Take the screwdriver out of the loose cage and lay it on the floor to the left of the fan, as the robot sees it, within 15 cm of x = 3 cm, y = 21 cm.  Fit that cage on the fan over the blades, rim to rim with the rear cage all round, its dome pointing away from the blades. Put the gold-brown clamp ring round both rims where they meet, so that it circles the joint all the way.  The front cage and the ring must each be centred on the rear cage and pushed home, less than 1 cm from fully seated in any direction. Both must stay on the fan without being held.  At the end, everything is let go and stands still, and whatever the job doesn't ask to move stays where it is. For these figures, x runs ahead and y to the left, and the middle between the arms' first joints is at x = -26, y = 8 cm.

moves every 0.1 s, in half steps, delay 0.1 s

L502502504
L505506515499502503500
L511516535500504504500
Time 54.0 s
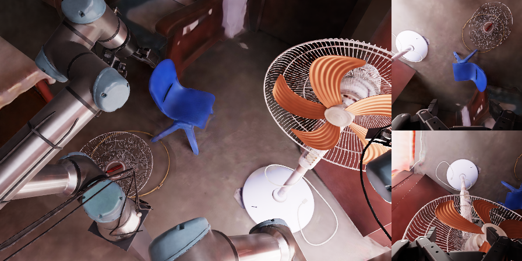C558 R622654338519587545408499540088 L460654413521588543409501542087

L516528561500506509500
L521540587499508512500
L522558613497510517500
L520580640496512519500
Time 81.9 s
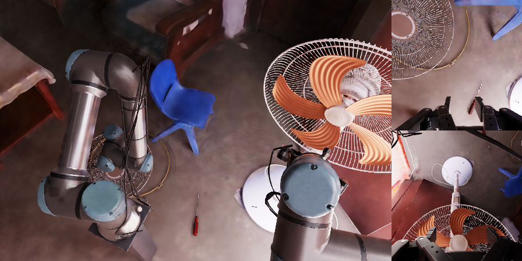C558 R570652325538578550421500561088 L433827408529596495592474529046

L492490508
L498494505
L499496503
hold
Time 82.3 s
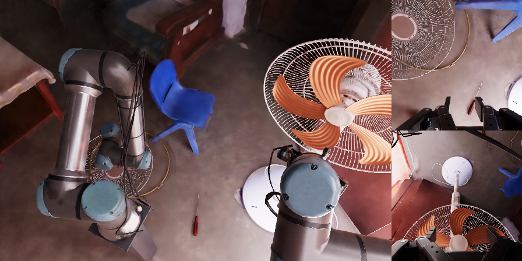C558 R570652325538578550421500561088 L432825409529596496592473530046

L495504504
L483518512497498499500
L465538524495494498500
L440566537491490495500
L412592548489486494500
L381616557485480491500
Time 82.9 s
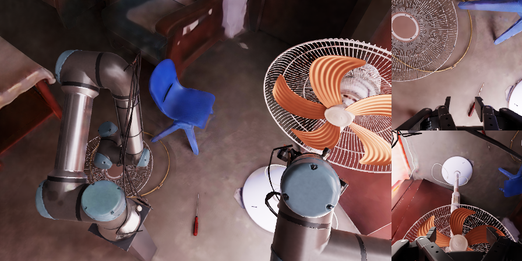C558 R570652325538578550421500561088 L427831412530595494590473533046

L350634557484476488500
L321648555482472484500
L294658543481470482500
L336622529486476484500
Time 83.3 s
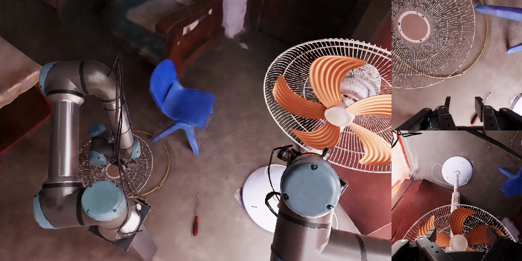C558 R570652325538578550421500561088 L412845419535593491586472543046

L318624515487474482500
L303624495488472479500
L277632476489468476500
L320604475493474479500
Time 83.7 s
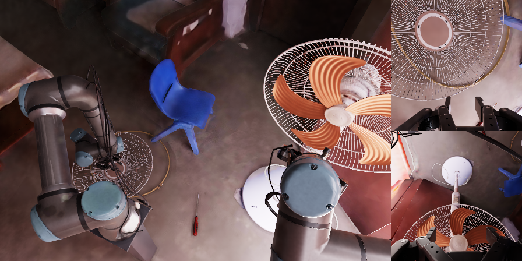C558 R570652325538578550421500561088 L389861421543590490578469554046

L310604455495470478500
L306600437496468476500
L296600415498466475500
L294598396501464473500
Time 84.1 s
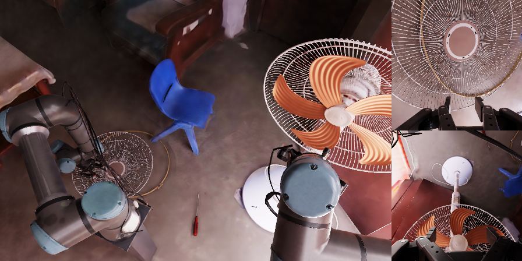C558 R570652325538578550421500561088 L365874417552585493568463564046

L307588384503466472500
L329576381504468474500
L356562387506472478500
L386548402505476482500
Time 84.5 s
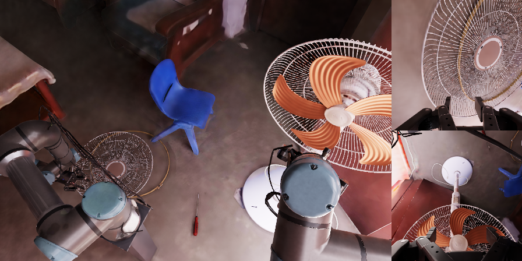C558 R570652325538578550421500561088 L342885404562579502553456572046

L419532426503482488500
L450520452503488492500
L472512471502494495500
L486506484
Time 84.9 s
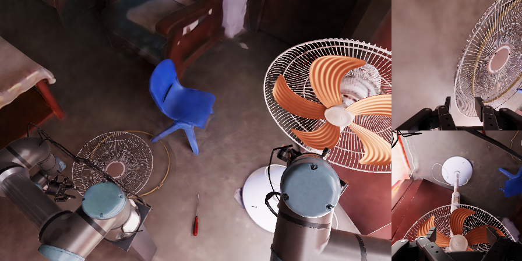C558 R570652325538578550421500561088 L331889394566575508545452576046

L492504492
L497502497
hold
hold
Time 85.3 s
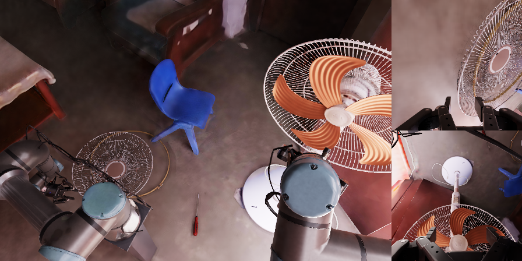C558 R570652325538578550421500561088 L330890393567574509544451576046

hold
L532536508
L594600515
L627632516
L613614513
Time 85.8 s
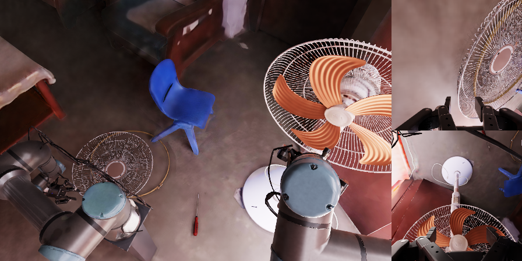C558 R570652325538578550421500561088 L334894394567574509543451576046

L582582507
L547546503
L523522503
L510510502
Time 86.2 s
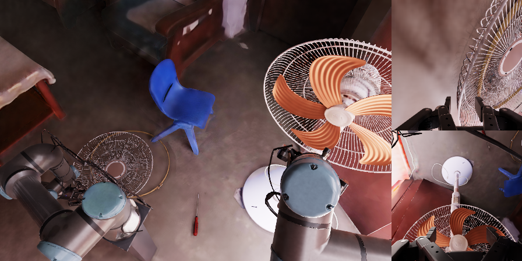C558 R570652325538578550421500561088 L345906395567574509543451576046

L505504502
hold
hold
L498500501500500500460
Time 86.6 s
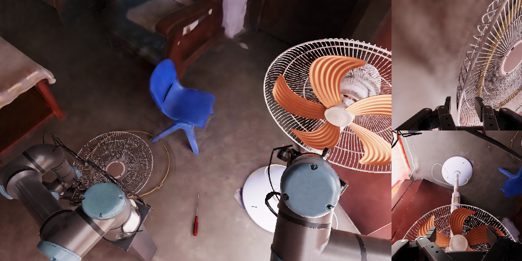C558 R570652325538578550421500561088 L346907395567574509544451576046

L498500501500500500460
L499500498500500500460
L497498499
L499498498498500501466
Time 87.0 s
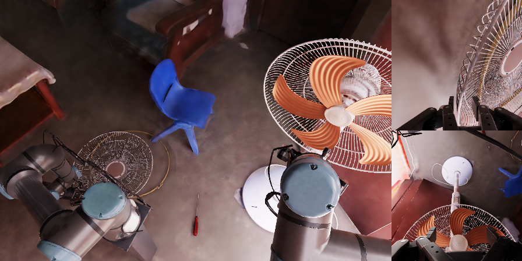C558 R570652325538578550421500561088 L346907395567574509544451576027

L499498498500500500480
L500498500500498500493
L498498501500500500493
L496498502500500500494
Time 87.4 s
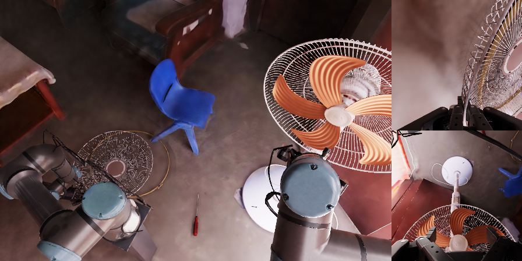C558 R570652325538578550421500561088 L346907395567574509543451576006

L496498502
L496498502
L496498502
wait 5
L498488501
L498476501
L501446493
L501422488
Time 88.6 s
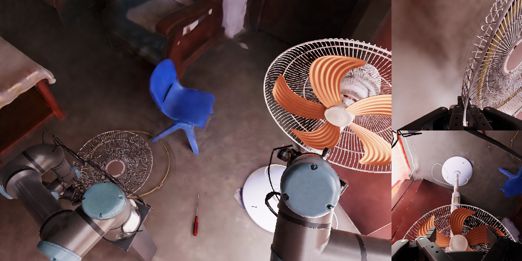C558 R570652325538578550421500561088 L346906395567574509543452576006

L511388465501504497494
L518364446501508493494
L518388451499508494494
L514418463500506496494
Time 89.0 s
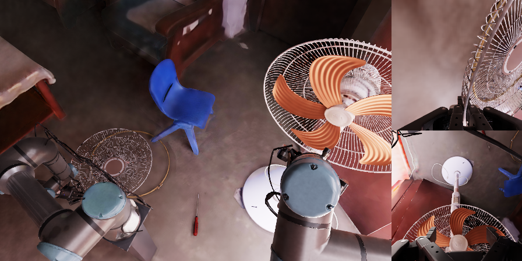C558 R570652325538578550421500561088 L347894391568573508544451575006

L509452476
L506476489
L502488495
L501494497
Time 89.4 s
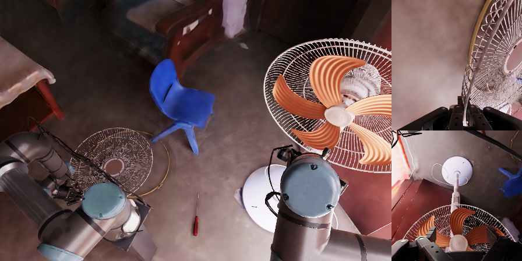C558 R570652325538578550421500561088 L348887388569572507545450574006

hold
L513456481499504498494
L525414463498506495494
L541374449497510493494
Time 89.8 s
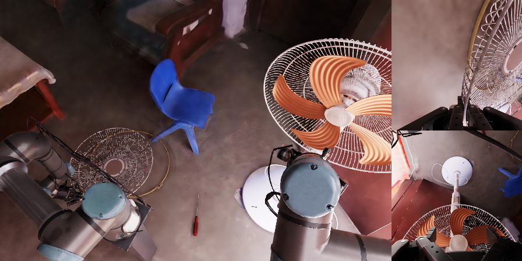C558 R570652325538578550421500561088 L348885387569572506545450574006

L553346442496512491494
L564332441494514492494
L552368455495510493494
L557366460493512494494
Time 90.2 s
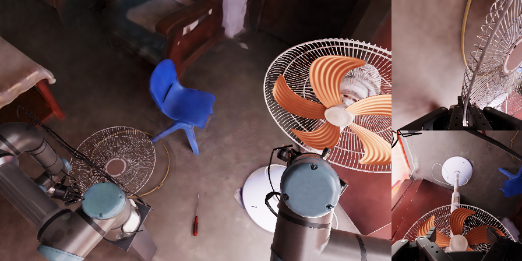C558 R570652325538578550421500561088 L354868381572570502547450573006

L564362467490512493494
L574348469487514495494
L585338475484514494494
L568372481486512498494
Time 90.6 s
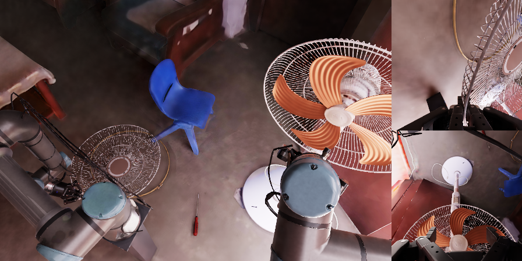C558 R570652325538578550421500561088 L361851376573568496549451572006

L572370485486512498494
L577368492482512499494
L588354496479514498494
L600346504476516500494
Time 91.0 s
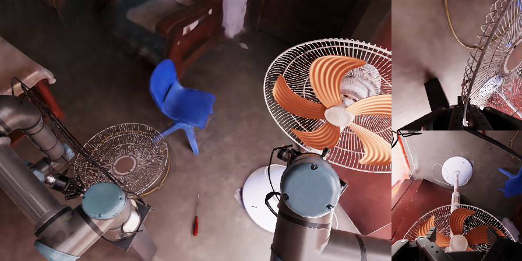C558 R570652325538578550421500561088 L370835375574566488552456573006

L580380504480512500494
L586378506479512503494
L590376510477512503494
L603366516474514505494
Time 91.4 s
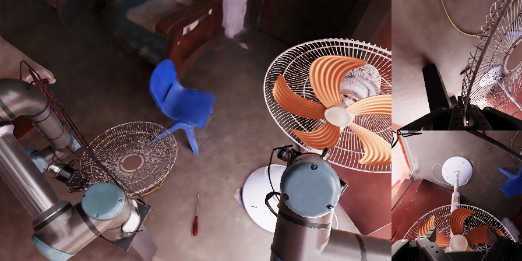C558 R570652325538578550421500561088 L380819375573565478556462573006

L614358520472514506494
L591390517478512505494
L596388519476512506494
L602386518475512509494
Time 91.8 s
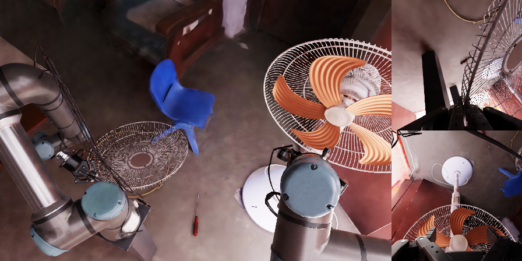C558 R570652325538578550421500561088 L392803378570564467561471574007

L616376521474512510494
L628368522473512512493
L603398516478510510493
L607398514476510511493
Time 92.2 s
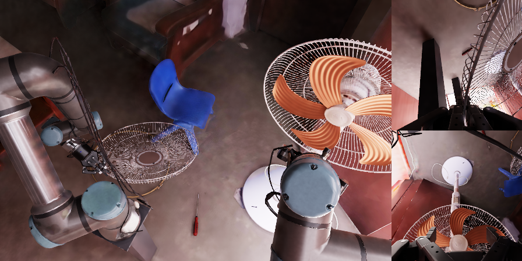C558 R570652325538578550421500561088 L405789380565562457566481573007

L612396512477510512493
L624386513473510514493
L636376510474510516493
L607404505480508513493
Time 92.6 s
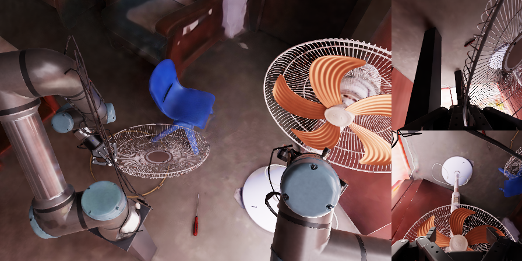C558 R570652325538578550421500561088 L419776382560561448570492571007

L611402503480508513493
L614398500480510513493
L626388499479510516493
L638378496477510517493
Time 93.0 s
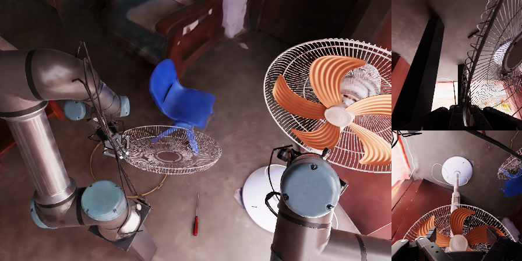C558 R570652325538578550421500561088 L432763383555559440573502569007

L608404496482508514493
L611400494482506514493
L613396489484506514493
L623384487482508514493
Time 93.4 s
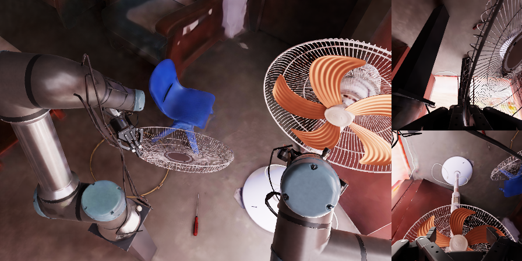C558 R570652325538578550421500561088 L447751383549557434574513565007

L632372483482508514493
L604400487485506511493
L606396483485506511493
L607392481486506513493
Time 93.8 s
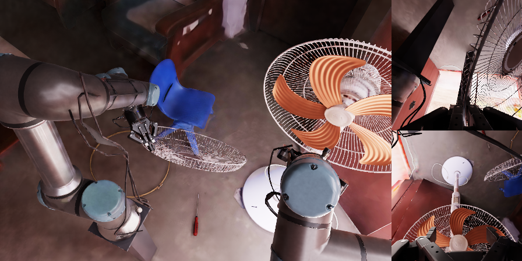C558 R570652325538578550421500561088 L461737381543555428575522562007

L618380476486506513493
L626368473484506514493
L600396478490504511493
L601392475488504512493
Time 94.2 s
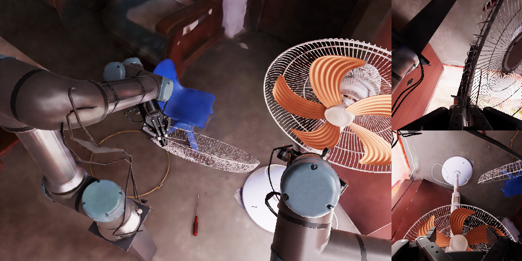C558 R570652325538578550421500561088 L474723379539552424576529559007

L603386472488504512493
L613374468488504512493
L622364464486504513493
L594392471490502511493
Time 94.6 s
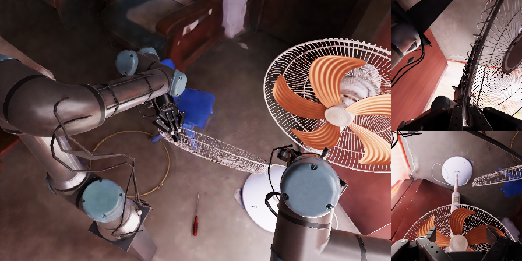C558 R570652325538578550421500561088 L487710376535550421575536556007

L596390470490502511493
L599386467490502511493
L611374464490504513493
L620364460489504514493
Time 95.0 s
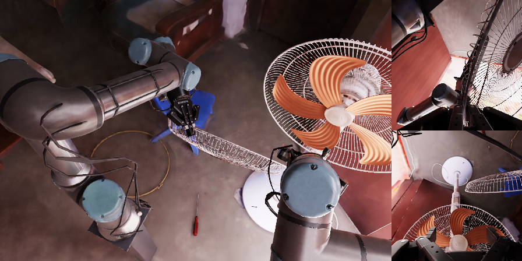C558 R570652325538578550421500561088 L499696372531548418574542553007

L595392467491502510493
L597390466491502510493
L600388464492502512493
L614378461490502513493
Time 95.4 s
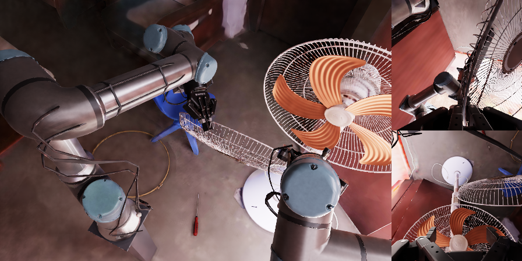C558 R570652325538578550421500561088 L512682368528546416572548550007

L623370457489502516493
L598398465492502512493
L600396464492502512493
L605394460492502512493
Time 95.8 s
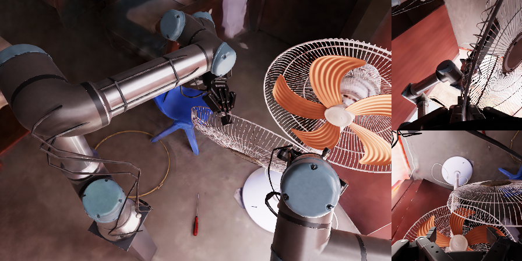C558 R570652325538578550421500561088 L525667364525545414570553548007

L616384455490502513493
L627374450491502515493
L599402461492500512493
L601398457492500512493
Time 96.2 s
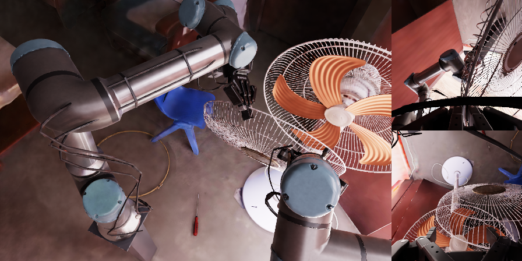C558 R570652325538578550421500561088 L538654359522543412567559545007

L604396454492500512493
L615384449492500512493
L624374443492498512494
L595402453493498510494
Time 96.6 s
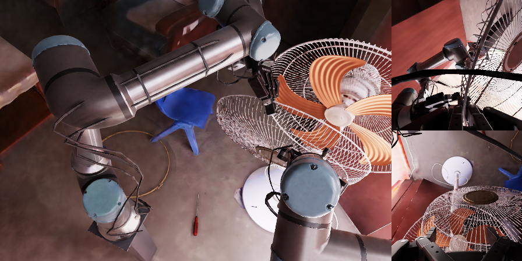C558 R570652325538578550421500561088 L551641354520542411564563544007

L596398451493498510494
L597392446491498509494
L605378440491498509494
L584402452492498508494
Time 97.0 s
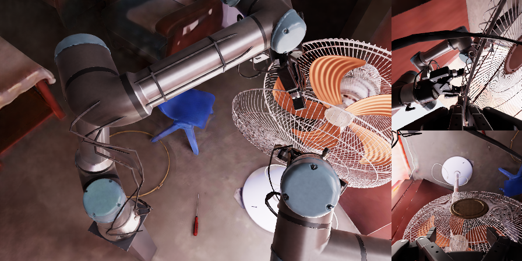C558 R570652325538578550421500561088 L563628348519540410561567542006

L559432465493498505494
L534462478
L517480488
L508492494
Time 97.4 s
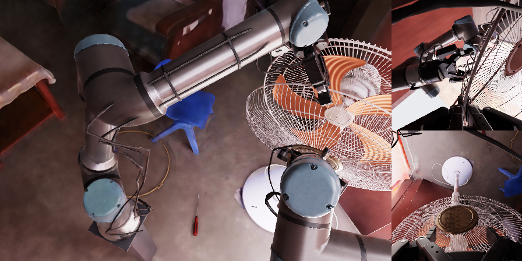C558 R570652325538578550421500561088 L571618343518538409559570541006

L505496496
L504498498
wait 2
L509500505501502502495
L511500510
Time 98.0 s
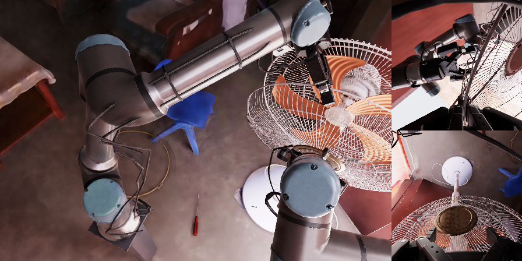C558 R570652325538578550421500561088 L571618343519537409559570541006

L515500515503504503495
L515502520
L515502520
L515502520503504503495
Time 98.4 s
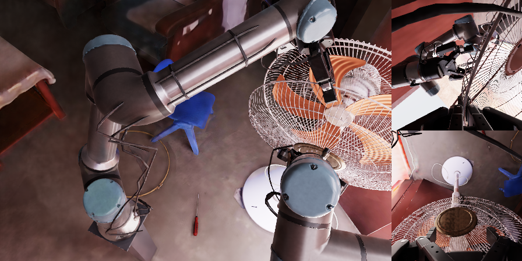C558 R570652325538578550421500561088 L573617344517538409559570541006

L514500518
L512500517
L511500515
L510502513501502502495
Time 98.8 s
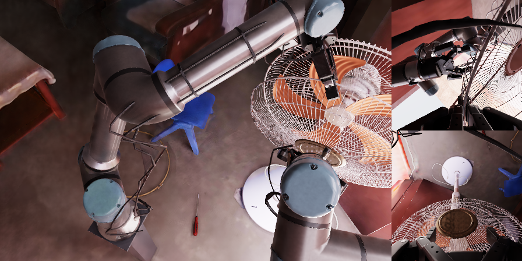C558 R570652325538578550421500561088 L574617346516539409559570541006

L509502511
L509502511501502502495
L509502509
L507502510
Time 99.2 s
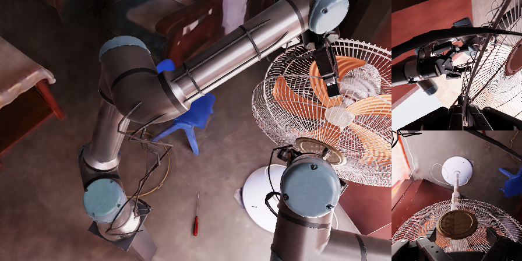C558 R570652325538578550421500561088 L576617348515540409558570540006

L506502508503502501495
L506502508
L506500508
L506500508
